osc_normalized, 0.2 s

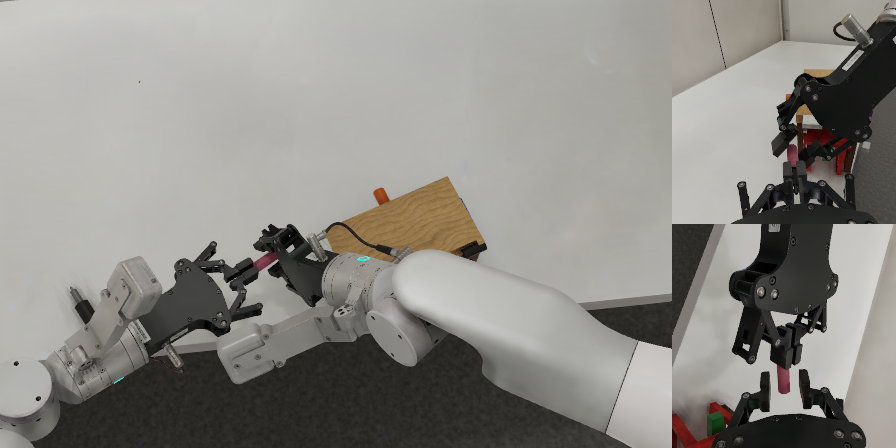R 557 112 111, 50 50 -70, 63 35 70, 27. L 545 144 111, 49 -85 -19, -87 -50 1, 4. Camera 193 89 1060, 38 -5 -92, -12 -99 0

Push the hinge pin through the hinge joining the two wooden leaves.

[0.016, 0.019, -0.025, 0.008, -0.002, 0.003, 0.24, 0.000, 0.000, 0.000, 0.000, 0.000, 0.000, 1.00]
